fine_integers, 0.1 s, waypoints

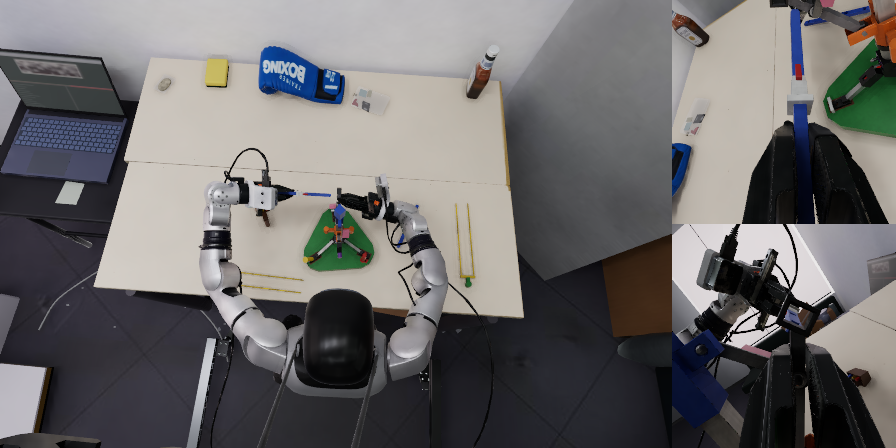R 368 10 195, 12 97 22, 83 3 -55, 7. L 370 141 205, 28 -84 -47, -86 0 -51, 7. Camera -13 14 1079, 33 1 -94, 6 -100 1
36786,991,19505,-12851,-5813,-9100,747,37023,14098,20509,14575,-19716,14001,699

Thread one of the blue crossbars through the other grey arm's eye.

36794,970,19538,-12893,-5720,-9153,0,37617,13440,21544,14575,-19351,14500,0
